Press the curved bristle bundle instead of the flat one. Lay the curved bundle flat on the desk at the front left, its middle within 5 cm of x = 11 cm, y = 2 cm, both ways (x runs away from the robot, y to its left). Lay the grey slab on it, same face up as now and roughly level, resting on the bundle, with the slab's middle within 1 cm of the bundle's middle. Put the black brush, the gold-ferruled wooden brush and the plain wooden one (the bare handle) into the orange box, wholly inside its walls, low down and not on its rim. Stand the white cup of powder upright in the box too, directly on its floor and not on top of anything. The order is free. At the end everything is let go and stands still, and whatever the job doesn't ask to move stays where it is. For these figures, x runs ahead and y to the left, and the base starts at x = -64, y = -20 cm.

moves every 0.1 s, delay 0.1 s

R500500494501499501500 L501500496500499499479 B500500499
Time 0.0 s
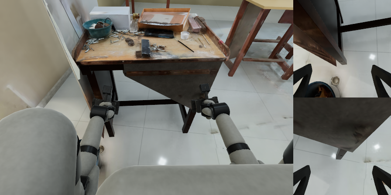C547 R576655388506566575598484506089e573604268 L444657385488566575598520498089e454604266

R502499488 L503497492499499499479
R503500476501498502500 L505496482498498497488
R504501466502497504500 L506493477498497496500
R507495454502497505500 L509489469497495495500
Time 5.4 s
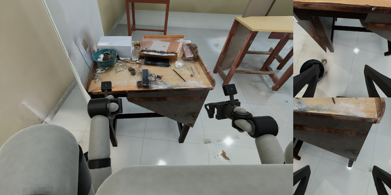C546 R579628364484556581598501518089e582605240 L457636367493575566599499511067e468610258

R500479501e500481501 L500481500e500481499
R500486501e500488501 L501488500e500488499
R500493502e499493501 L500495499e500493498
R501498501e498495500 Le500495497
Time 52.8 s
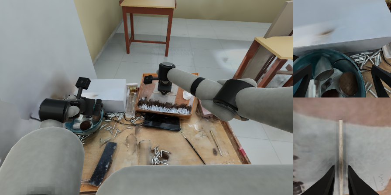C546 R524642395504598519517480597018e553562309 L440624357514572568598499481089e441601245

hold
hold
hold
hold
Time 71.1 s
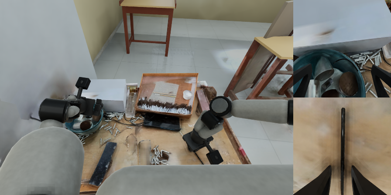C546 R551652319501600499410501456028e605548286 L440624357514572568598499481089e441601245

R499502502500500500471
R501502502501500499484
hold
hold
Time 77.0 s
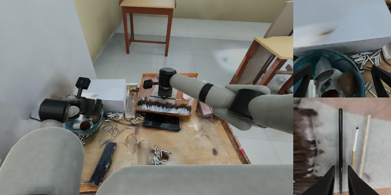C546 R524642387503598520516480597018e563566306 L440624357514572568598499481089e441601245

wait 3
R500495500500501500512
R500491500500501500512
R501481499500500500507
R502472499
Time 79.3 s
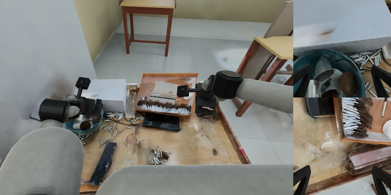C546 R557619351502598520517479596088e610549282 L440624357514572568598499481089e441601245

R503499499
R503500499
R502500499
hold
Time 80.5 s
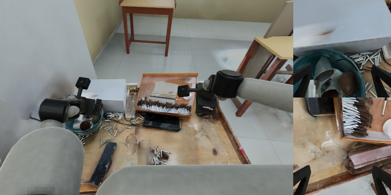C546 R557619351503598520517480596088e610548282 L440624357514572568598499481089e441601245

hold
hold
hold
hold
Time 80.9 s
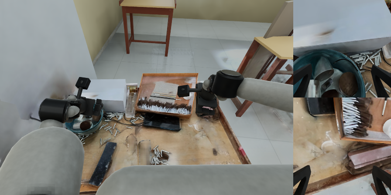C546 R557619351503598520517480597088e610548282 L440624357514572568598499481089e441601245

done
